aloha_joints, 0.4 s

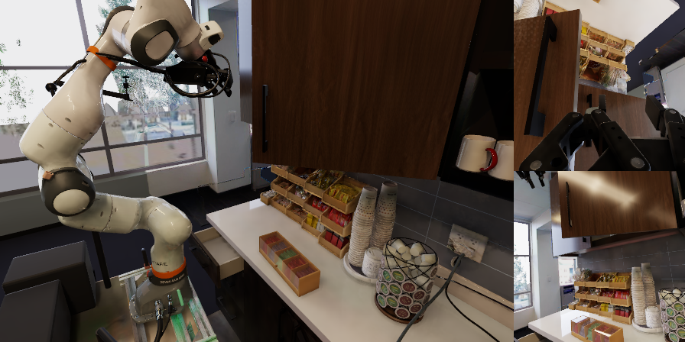R joints 14 -62 -15 -106 9 86 -27, 224 -27 851, 60 39 -70, -54 84 1, 49. Camera -129 -869 929, 46 81 -36, 87 -50 0
[0.247, -1.078, -0.270, -1.844, 0.156, 1.502, -0.480, 0.56]

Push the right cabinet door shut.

[0.378, -0.979, -0.435, -1.736, 0.115, 1.463, -0.648, 0.55]
